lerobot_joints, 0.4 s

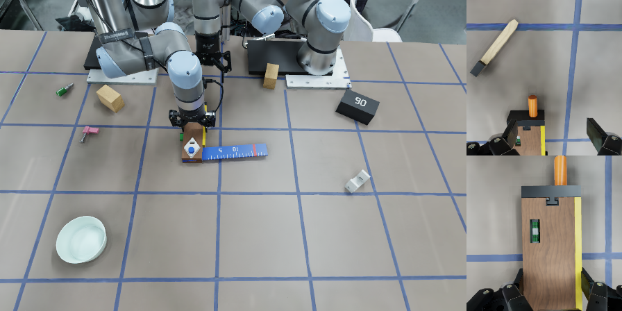R joints 112 -77 127 -134 -88 -159, 334 -85 21, -12 1 -99, -1 100 1, 71. L joints -147 -96 -131 -37 103 124, 181 -41 85, 26 1 -97, 0 100 1, 87. Camera 891 -2 803, -51 5 -86, 1 100 5
{"right_j1.pos": 111.5, "right_j2.pos": -77.0, "right_j3.pos": 127.1, "right_j4.pos": -134.2, "right_j5.pos": -87.6, "right_j6.pos": -158.5, "right_grip.pos": 81, "left_j1.pos": -147.4, "left_j2.pos": -95.9, "left_j3.pos": -130.5, "left_j4.pos": -36.6, "left_j5.pos": 103.3, "left_j6.pos": 124.2, "left_grip.pos": 100}

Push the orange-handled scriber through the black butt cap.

{"right_j1.pos": 111.5, "right_j2.pos": -77.0, "right_j3.pos": 127.1, "right_j4.pos": -134.2, "right_j5.pos": -87.6, "right_j6.pos": -158.5, "right_grip.pos": 35, "left_j1.pos": -147.4, "left_j2.pos": -95.8, "left_j3.pos": -130.7, "left_j4.pos": -36.6, "left_j5.pos": 103.3, "left_j6.pos": 124.1, "left_grip.pos": 100}
